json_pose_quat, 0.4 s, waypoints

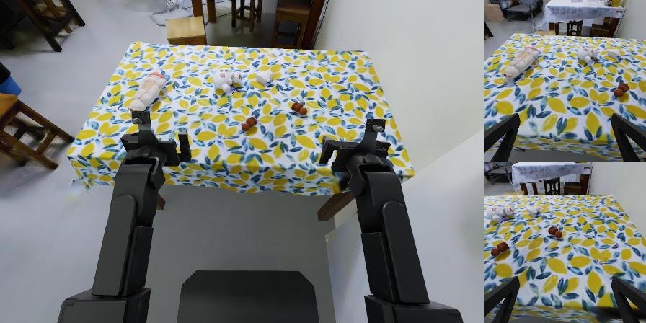R 552 -235 200, 93 -2 -37, -3 -100 -3, 99. L 559 222 213, 93 -1 -36, 0 -100 2, 99. Base. Camera 219 24 646, 52 1 -86, 1 -100 0
{"right": {"position": [0.552, -0.235, 0.200], "rotation": [0.002, -0.828, 0.019, -0.561], "gripper": 0.099}, "left": {"position": [0.559, 0.222, 0.213], "rotation": [0.010, 0.824, 0.006, 0.566], "gripper": 0.099}, "base": [0.000, 0.000, 0.000]}

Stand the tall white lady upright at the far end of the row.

{"base": [0.020, 0.004, 0.006]}
